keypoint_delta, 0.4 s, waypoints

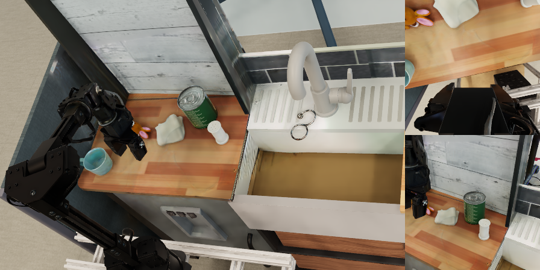R -470 756 548, -1 98 -17, 89 -7 -45, 50. Camera 875, -32 77 55, 92 38 0

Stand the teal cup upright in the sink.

R479506501506498508478506520
